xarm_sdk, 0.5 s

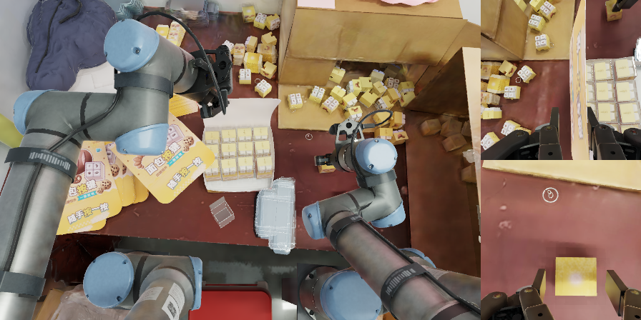R 389 -276 73, 34 5 -94, 17 -99 0, 58. L 419 49 340, 31 -39 -87, -95 -13 -29, 25. Camera 20 -16 968, 36 2 -93, 8 -100 1
right.set_servo_cartesian([388.6, -275.6, 73.1, 179.7, -19.9, 10.0])
right.set_gripper_position(565)
left.set_servo_cartesian([419.1, 48.8, 340.0, -161.7, -24.0, -90.0])
left.set_gripper_position(247)

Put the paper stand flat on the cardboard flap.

right.set_servo_cartesian([390.3, -277.4, 61.0, 180.1, -23.6, 9.9])
right.set_gripper_position(563)
left.set_servo_cartesian([419.1, 48.7, 340.1, -161.8, -24.1, -89.9])
left.set_gripper_position(250)
